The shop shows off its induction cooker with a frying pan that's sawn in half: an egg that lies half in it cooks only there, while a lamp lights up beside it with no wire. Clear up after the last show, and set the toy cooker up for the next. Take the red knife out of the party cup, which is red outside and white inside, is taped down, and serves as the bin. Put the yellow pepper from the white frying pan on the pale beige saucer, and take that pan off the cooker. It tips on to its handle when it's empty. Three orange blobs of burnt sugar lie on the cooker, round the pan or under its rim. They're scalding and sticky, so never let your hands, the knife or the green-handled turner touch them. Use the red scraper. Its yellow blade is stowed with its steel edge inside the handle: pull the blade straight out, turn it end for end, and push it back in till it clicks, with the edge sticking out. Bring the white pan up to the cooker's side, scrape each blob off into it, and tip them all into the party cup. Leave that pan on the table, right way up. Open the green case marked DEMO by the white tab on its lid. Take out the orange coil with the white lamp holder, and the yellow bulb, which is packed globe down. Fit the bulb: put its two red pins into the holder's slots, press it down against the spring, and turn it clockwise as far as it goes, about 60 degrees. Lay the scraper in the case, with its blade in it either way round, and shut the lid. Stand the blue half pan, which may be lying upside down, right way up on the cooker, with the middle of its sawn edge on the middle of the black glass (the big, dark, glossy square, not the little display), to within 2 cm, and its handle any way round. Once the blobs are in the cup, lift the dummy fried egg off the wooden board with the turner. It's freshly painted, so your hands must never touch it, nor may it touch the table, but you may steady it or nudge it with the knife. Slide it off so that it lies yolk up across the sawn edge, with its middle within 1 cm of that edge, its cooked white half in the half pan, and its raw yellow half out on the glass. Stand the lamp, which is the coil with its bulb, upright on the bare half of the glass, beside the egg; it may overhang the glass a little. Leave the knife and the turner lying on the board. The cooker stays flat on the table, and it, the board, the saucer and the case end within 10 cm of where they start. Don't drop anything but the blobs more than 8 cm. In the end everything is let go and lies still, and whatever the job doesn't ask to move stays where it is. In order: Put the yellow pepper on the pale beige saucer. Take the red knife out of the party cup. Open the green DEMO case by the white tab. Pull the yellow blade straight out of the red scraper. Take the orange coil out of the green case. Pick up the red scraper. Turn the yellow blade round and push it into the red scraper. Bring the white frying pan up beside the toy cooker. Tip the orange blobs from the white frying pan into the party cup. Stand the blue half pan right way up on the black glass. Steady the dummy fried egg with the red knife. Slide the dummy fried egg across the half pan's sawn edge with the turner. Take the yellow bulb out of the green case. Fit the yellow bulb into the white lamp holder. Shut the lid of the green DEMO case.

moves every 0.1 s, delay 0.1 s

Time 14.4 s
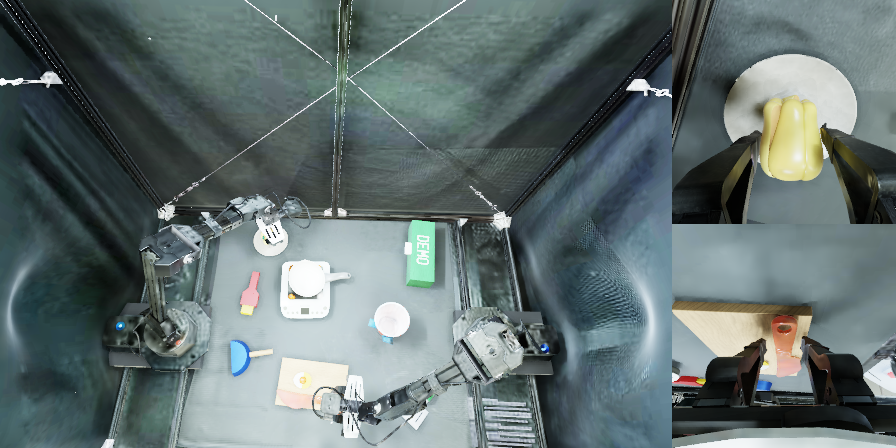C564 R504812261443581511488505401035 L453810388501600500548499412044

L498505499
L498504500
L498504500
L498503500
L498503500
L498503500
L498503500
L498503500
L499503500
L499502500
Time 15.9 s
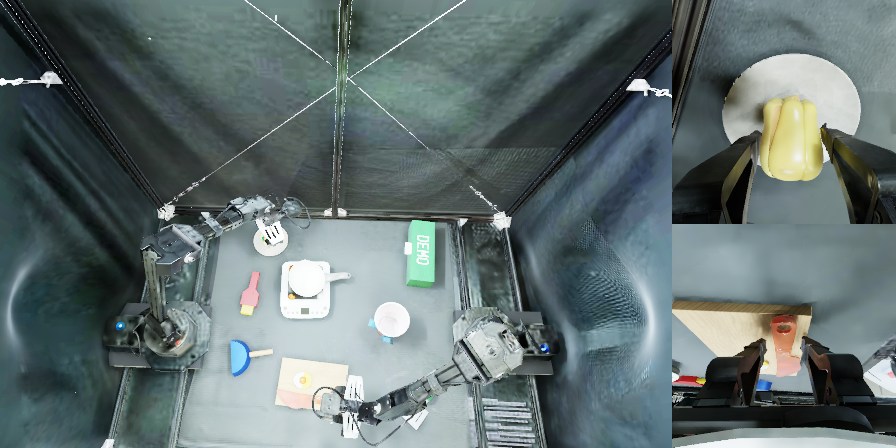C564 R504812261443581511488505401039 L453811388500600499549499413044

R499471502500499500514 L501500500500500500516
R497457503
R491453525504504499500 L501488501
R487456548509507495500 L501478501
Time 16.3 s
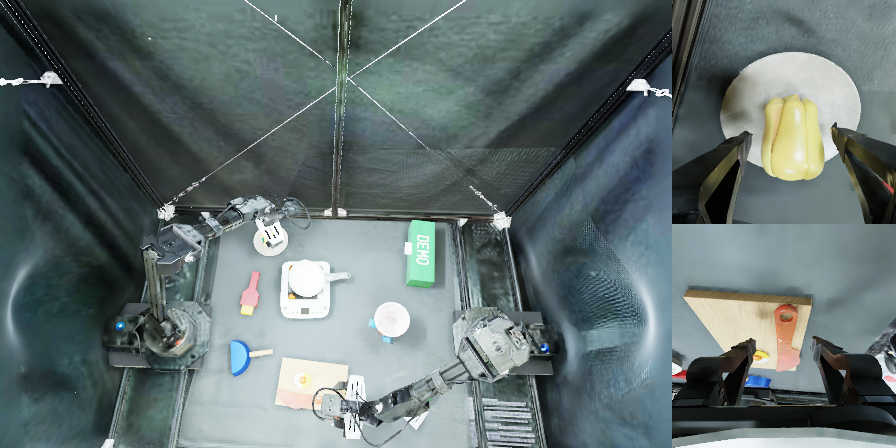C564 R506804262445583512491509401058 L452812387500600497549498413061

R484464570513510493500 L502466502
R482468579515511492500 L504458505502500498500
R490471581514511489500 L508453489505495500500
R499474579512510486500 L510451473507490502500
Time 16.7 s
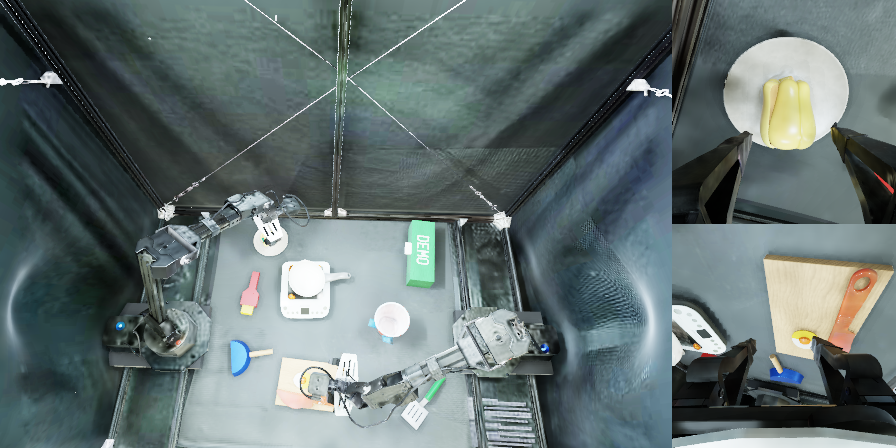C564 R502797282456585530485526405058 L451804386498600496551498414061

R508480579510510483500 L512455451510485503500
R512482579509510482500 L510466435511482504500
R517483578507510480500 L502476429514479503500
R520485578506510479500 L495482429516478502500
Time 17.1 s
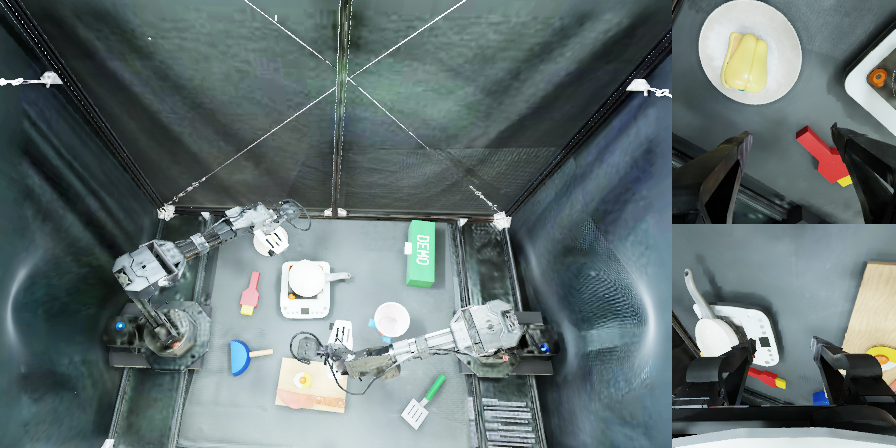C564 R506791310482587546485544411058 L454790366493599508572511431061

R523487578506510478500 L487491430518477497500
R525488577505510478500 L481498431520477493500
R532488573501510477500 L474511437522476487500
R537487570498511476500 L469522442522476483500
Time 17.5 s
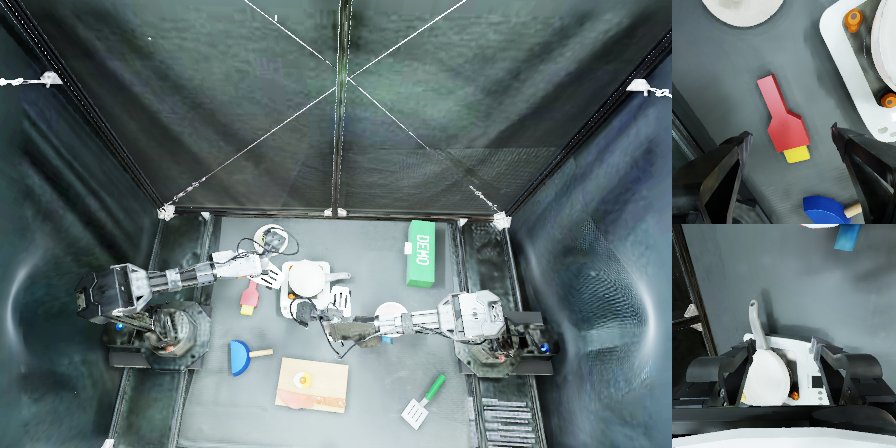C564 R514789334512585551492552415058 L449789342494596529592516464061

R545488566494512475500 L472533457517483482500
R549489562490512475500 L475539470513489483500
R554491559486512475500 L483538486508494489500
R556493557484513474500 L490534493504499495500
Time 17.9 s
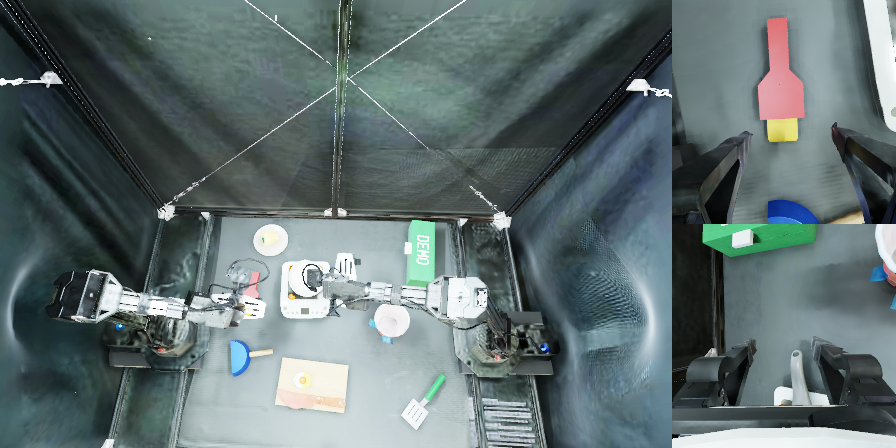C564 R528788352540582542498546411058 L441799329506590543599501485061

R559496553481514475500 L496521499
R561499550478514475500 L497511500502502502500
R560504542475514480500 L497505501502502502500
R559508535472515483500 L497504501502502502500
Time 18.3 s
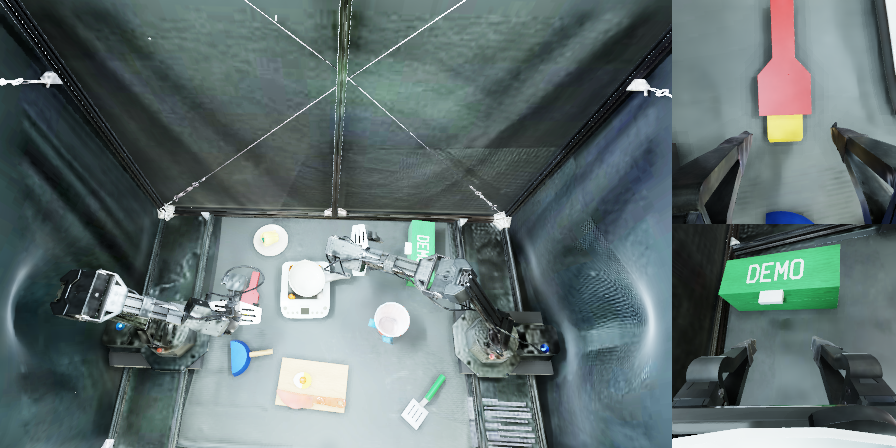C564 R547789369569570516498524403058 L440805328509589544599497486061

R542512523480512490500 L498503501501501502500
R527516515488508495500 L498503500
R512509507495504499500 L498503500
R504501503 L498503501
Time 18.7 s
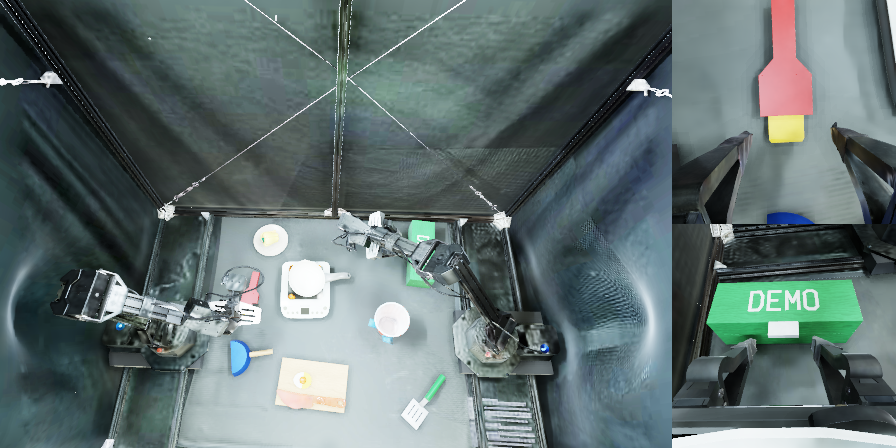C564 R560796376579561492488503401058 L439805328509589545599497486061

R503496503 L498502501
R503494504 L498502500
R503494504 L498502500
R503494504 L498502501
R503494504 L498502501
R503493504 L499502500
R504493503 L499502500
R504493503 L498502501
R503494503 L498502501
R503494503 L498502501
R503493504 L499502500
R509499503 L498511500501502502492
R514503502 L498518501501502502492
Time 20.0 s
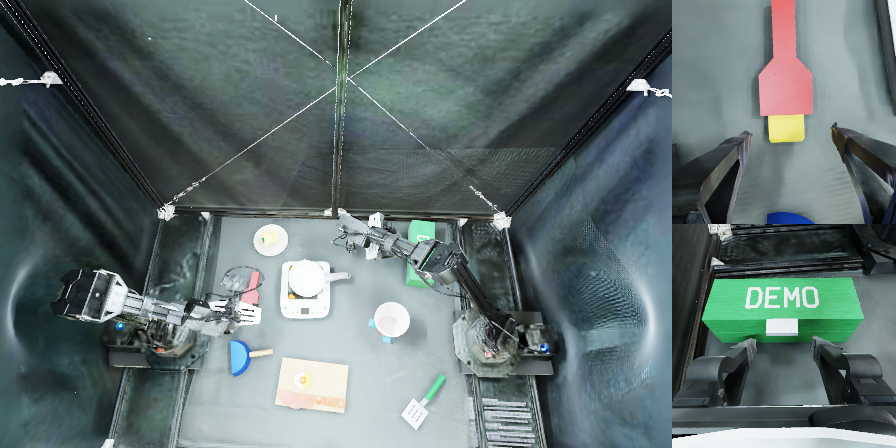C564 R561797376579561491488501401058 L439806328509589545599497486060

R516503502 L498518500501502501494
R515499502501503502500 L498516501
R514498502501503502500 L497515501
R513497502501503502500 L498513501
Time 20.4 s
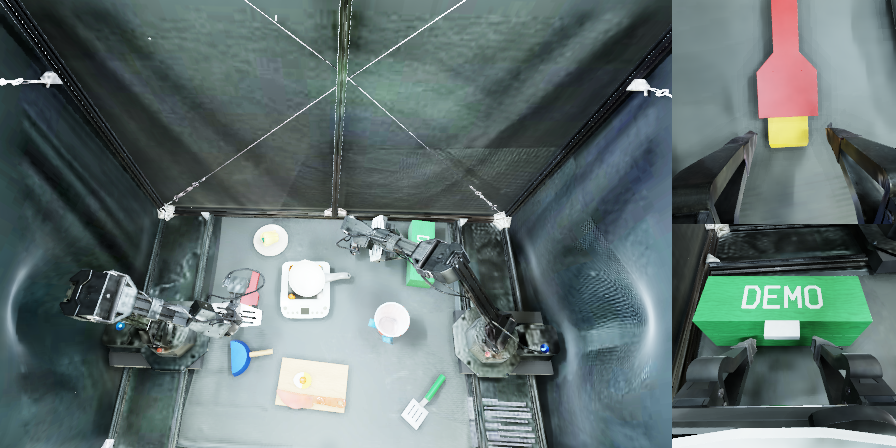C564 R564801375579561491488500401058 L439811328509589545599497485053

R511497502 L497512501
R511496502 L497511500
R511496502 L497510501
R509495502 L497508501
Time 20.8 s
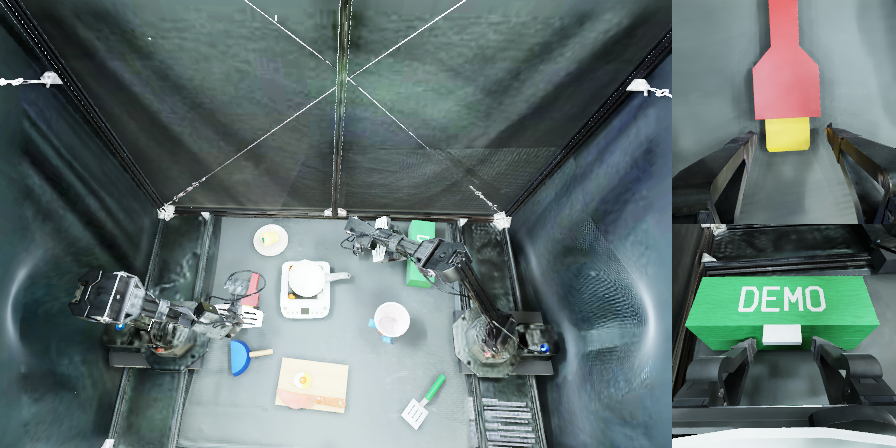C564 R567803375578561490487500401058 L440814328510589545599497485053

R507493502 L497507501
R506492503 L497507501
R505491503 L497505501
R504492503 L497503500
